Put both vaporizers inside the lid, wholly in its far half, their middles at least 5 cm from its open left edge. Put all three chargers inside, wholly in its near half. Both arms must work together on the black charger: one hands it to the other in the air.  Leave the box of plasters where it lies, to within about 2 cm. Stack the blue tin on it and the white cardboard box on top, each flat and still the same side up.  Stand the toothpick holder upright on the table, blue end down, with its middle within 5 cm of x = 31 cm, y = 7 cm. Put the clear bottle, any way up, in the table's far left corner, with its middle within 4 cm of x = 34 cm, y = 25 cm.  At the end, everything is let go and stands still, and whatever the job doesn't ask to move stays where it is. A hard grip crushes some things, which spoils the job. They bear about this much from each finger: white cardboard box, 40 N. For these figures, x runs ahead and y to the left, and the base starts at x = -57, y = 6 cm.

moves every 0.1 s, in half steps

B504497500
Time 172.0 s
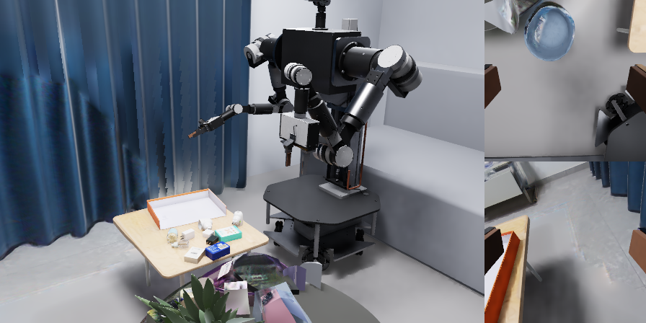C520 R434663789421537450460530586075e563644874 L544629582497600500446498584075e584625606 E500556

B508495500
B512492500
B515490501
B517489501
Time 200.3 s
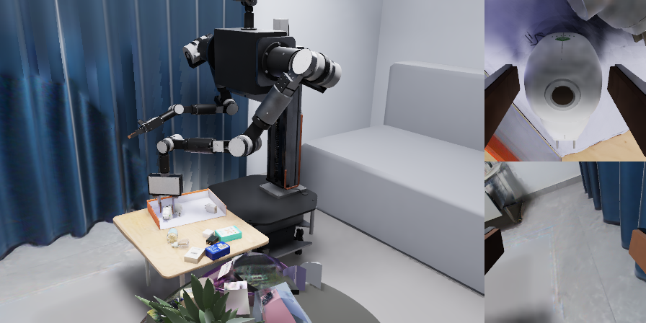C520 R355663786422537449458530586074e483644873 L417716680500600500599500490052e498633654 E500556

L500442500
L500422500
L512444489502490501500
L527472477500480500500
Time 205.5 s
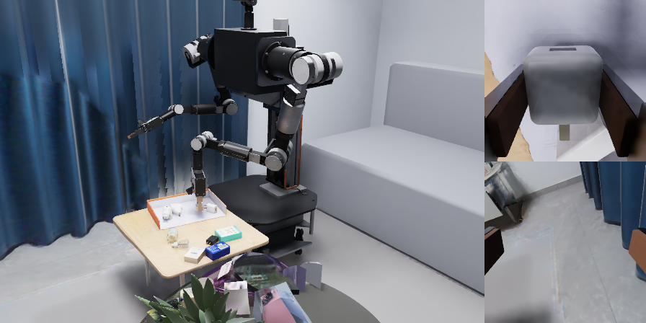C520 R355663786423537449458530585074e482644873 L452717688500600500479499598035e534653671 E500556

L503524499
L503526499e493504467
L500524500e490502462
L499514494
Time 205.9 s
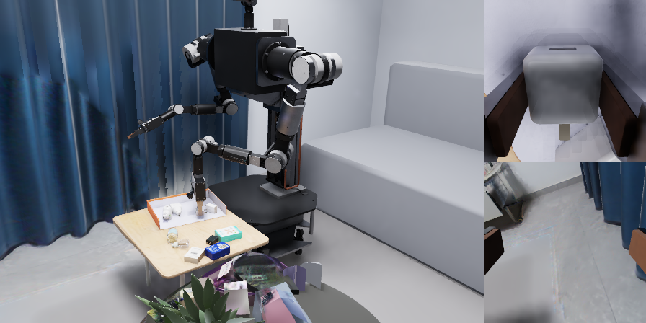C520 R355663786423537449458530585074e482644873 L452722688500600501479499598035e534653666 E500556

L501506498
L500502500501500498514
L500500500501500498513e492500483
L500500500500500500505e495500482
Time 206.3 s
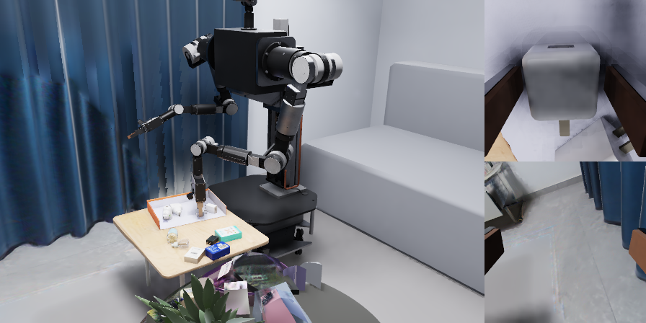C520 R355663786423537449458530585074e482644873 L453722688500600501479499598048e533653665 E500556

hold
hold
hold
hold
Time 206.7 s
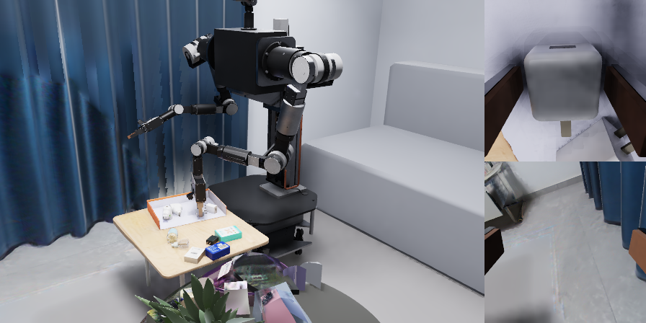C520 R355663786423537449458530585074e482644873 L453722688500600501479499598048e533653664 E500556

L500480500
L500462500
L503432485500494500500
L506408470500488500500
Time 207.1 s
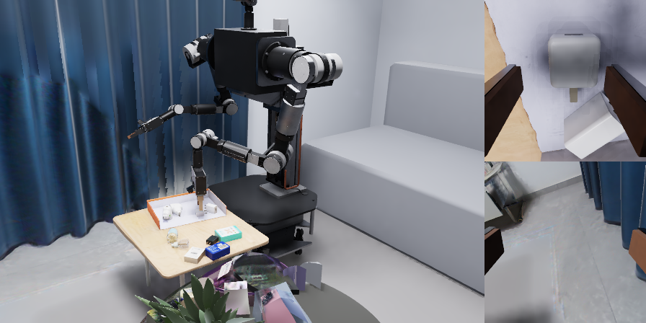C520 R355663786423537449458530585074e482644873 L453711685501600501476500597048e533653663 E500556

L516432433499472502500
L525460401499458502500e526512447
L533482382500452500500e533514433
L533496371499452502500
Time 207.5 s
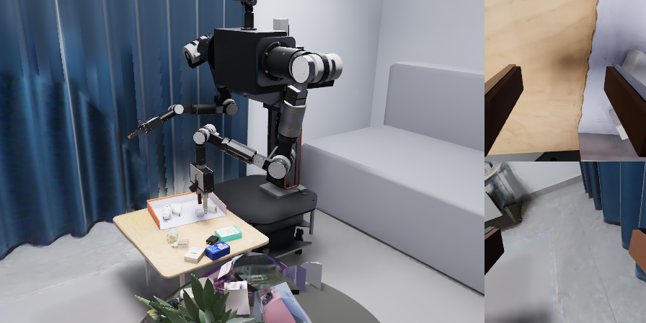C520 R355663786422537449458530585074e482644873 L459703663500600500446500584048e538655655 E500556

L536502370500450500500
L537502373500450500500
L534500376500450500500e529504450
L532500384500454500500e522500452
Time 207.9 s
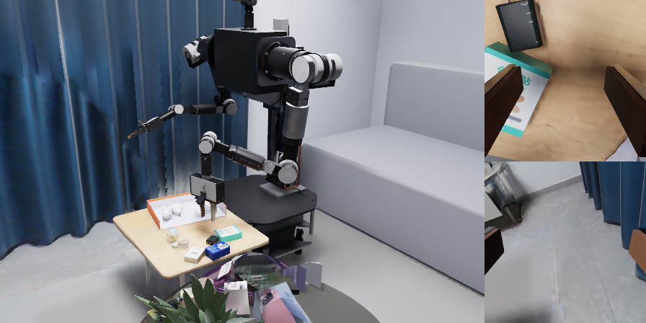C520 R355663786422537449458530585074e482644873 L467703636500600501419500558048e545657647 E500556

L522498416498468499500
L514500450498480499500
L504500476500490500500
L501500496
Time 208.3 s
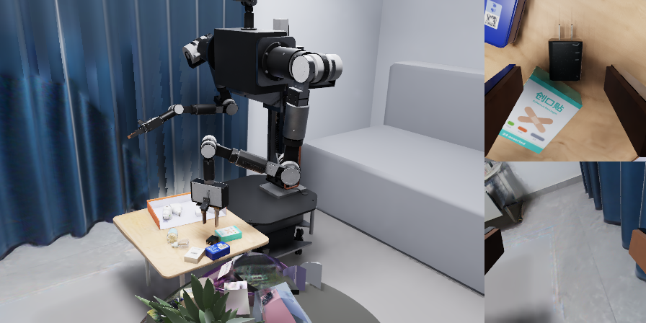C520 R355663786422537449458530585074e482644873 L469703626500600500412500547048e546656644 E500556

hold
hold
L499520502
L497540501
L500562500
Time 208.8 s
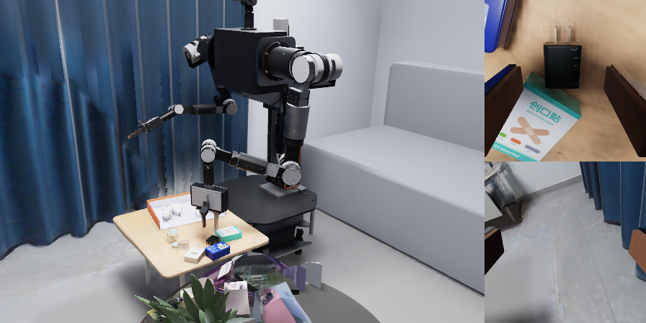C520 R355663786422537449458530585074e482644873 L469709626500600500412500547048e548657644 E500556

L502580501
L504568501
L504550501
L502528501
